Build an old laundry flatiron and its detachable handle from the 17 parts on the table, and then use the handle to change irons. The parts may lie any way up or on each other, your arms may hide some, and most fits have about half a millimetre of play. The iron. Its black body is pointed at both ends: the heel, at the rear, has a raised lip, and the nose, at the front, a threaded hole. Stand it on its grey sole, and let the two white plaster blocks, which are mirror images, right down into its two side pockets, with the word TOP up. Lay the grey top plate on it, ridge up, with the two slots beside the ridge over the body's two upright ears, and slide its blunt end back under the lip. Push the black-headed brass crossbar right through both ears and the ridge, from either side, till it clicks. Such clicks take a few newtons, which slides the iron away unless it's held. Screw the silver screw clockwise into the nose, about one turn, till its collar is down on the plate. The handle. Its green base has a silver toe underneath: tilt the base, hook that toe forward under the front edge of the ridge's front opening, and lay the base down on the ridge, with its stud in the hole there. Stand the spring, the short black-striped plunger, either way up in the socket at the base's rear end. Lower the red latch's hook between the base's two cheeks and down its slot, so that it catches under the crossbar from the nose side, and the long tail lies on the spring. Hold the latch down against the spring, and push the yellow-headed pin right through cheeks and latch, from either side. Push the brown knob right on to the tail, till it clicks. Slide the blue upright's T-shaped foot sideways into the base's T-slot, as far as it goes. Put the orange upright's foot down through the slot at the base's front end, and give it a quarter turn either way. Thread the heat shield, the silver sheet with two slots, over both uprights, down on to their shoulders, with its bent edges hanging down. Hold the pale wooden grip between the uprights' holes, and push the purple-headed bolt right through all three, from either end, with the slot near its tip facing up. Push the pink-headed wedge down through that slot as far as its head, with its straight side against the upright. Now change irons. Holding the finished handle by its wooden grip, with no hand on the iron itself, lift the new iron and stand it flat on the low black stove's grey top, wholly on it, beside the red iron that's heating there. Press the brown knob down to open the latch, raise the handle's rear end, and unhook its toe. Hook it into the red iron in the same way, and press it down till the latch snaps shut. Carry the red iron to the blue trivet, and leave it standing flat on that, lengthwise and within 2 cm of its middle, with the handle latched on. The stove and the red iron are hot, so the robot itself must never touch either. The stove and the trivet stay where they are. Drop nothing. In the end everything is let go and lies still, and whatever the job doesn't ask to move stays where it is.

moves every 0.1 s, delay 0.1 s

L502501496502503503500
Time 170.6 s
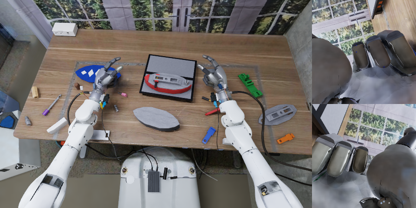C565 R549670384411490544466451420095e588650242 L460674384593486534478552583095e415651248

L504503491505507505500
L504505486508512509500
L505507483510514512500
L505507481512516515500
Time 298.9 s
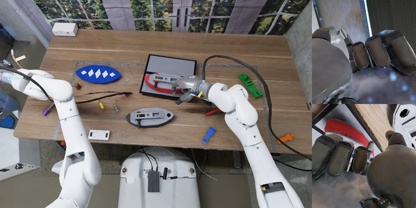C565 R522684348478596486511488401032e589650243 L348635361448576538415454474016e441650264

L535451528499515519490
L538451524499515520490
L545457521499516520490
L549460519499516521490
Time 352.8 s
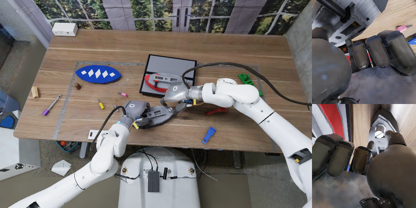C565 R515693339499600500570501429031e605627263 L491699332526596506479500598028e404649232

R501514501
R500508500
R500504499
R500501499500499500471
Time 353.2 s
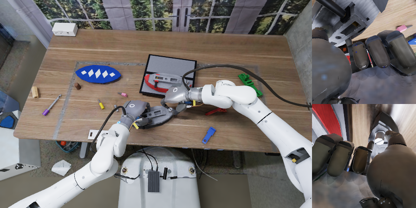C565 R516696339499600500570500429031e604628263 L491699332526596506479500598028e404649232

R500501499500499499471
R500501500500500499489
R500501500500500500489
R500501499500500500489
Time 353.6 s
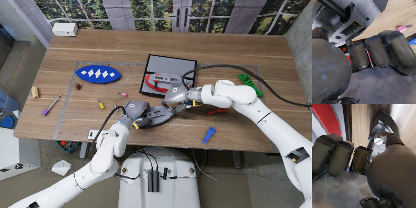C565 R516696339499600500570500429014e604628263 L491699332526596506479500598028e404649232

hold
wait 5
R501501499500517500490
R501501499500535500490
R501502496500541500490
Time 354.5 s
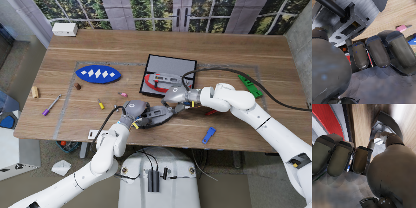C565 R515697340500600500558500418014e605630258 L491699332526596506479500598028e404649232

R501502495500542500490
R501502495499542501490
R501502495499543502490
R499502496499525502490
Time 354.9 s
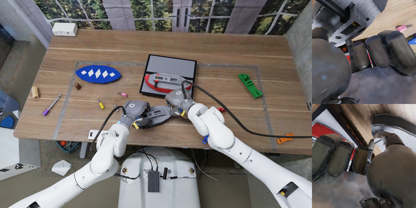C565 R516697340501600501502501400014e601641245 L491699332526596506479500598028e404649232

R498503498499507502490
R499502499 L498500501
R500502499
R500502499
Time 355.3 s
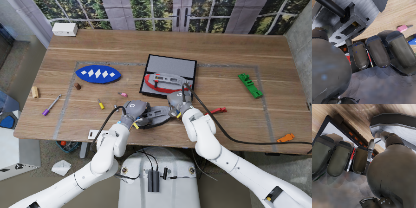C565 R516697339499600501488501401014e595647242 L491699332526596506479500598028e404649232

R500502499
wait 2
R500501500
R501500500
R501500500500500500518
R501500500500500500518
R501500500500500500513
R501498502
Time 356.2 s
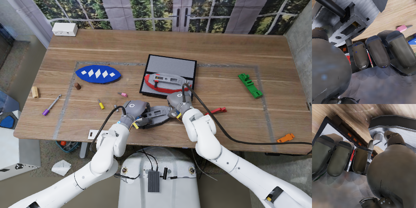C565 R516697339499600500488500401026e595647242 L491699332526596506479500598028e404649232

R501497502
R501497502
R500497502
R500498502
R500498502
R500498501
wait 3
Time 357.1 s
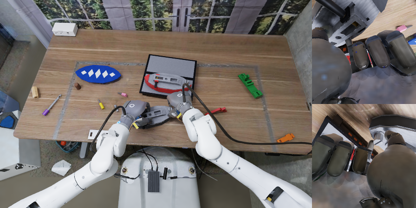C565 R516697339499600501488501401028e595646242 L491699332526596506479500598028e403648232

hold
R500492501 L500500500500504500490
R500484501 L500500501500507500490
R500480501 L499500502500509500490
R500481501 L499500502500510500490
R499489501 L499500502500510500490
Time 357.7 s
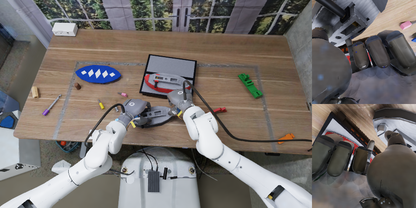C565 R516691339499600501488501401028e595646244 L491699332527596503489500599028e400646233

R500495501 L499500501500509500490
L499500501500505500490
hold
hold
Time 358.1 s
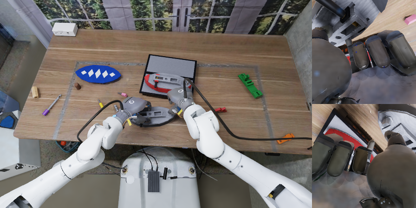C565 R516689339499600501488501401028e596645245 L490699333527596500498500600028e396642235

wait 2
L500501499500500500517
L500501499500500500517
L500500499500500500514
L502499499
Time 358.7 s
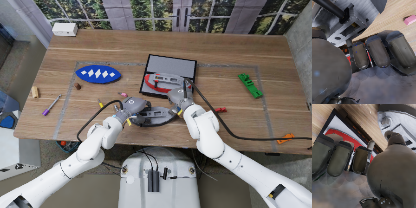C565 R516689339499600501488501401028e596645244 L490699333527596500498500600038e396642235

L502499499
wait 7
R510499504501504500500 L499490500
R520497508501507501500 L497481500
R537496514502512502510 L490470496503503503500
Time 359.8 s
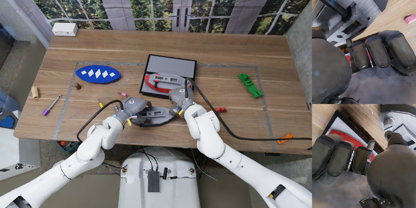C565 R518689340499600502484501401028e596645244 L490697332527596500498501600039e395641235

R548494519504516502510 L484465491506506506500
R557496522504518502505 L478470481512512510500
R561499522504519502500 L473477473516516513500
R565503524504519502500 L471488473515518515500
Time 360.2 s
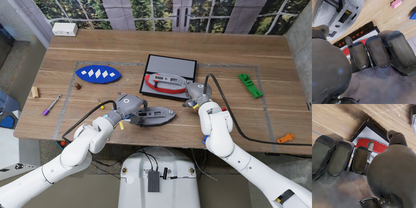C565 R537686348496600507463505407037e599644240 L484684327518598510511488599039e386630233

R564507524503519503500 L472493479514520516500
R565509525503519503500 L472499488514521517500
R564509525504519504500 L472503494513521517500e489454503
R564511525504518504507 L472508499511520517500e494468502
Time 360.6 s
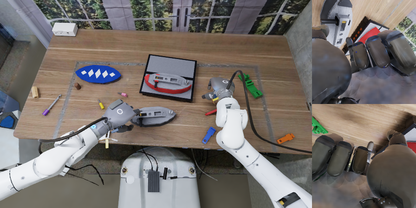C565 R562688358494599514440507420037e600644237 L473682320502596528543474587039e375608232

R565512524503518504507 L472509504511520517500
R565510524503518504510 L473512509510520517500
R564508525503518504508 L472514513509520517500
R565505526503518504512 L473518522509519518500
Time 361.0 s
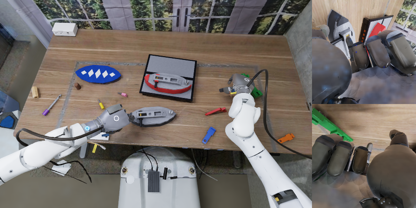C565 R587693368492598520422506438047e596647238 L463686320490589544573476564039e374602232

R565504526503517504510 L473523530508519519500e510544507
R560501524502516504508 L480526536505514516500e517552516
R556500522502514505500 L484525541503509513500
R542498518502511504500 L491519533501506509500
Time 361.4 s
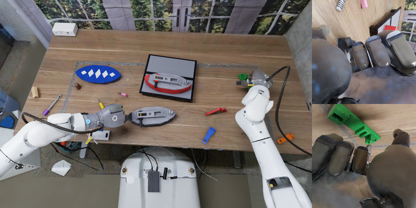C565 R611695377491597524410502457059e593647246 L453698331480581556590493542039e378615236

R532498512501508502500 L494514524500504506500
R514498507501504501500 L497506513501502503500
R505499503 L499501505
Re503497502
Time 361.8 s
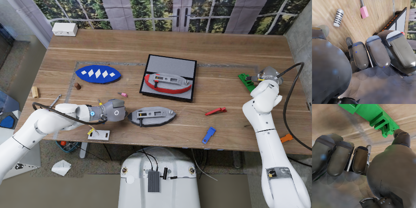C565 R622694381491596527406501466060e592645252 L451703339477578557593500538039e382622243

Re504497501
L500499502
R498499502
R498500501
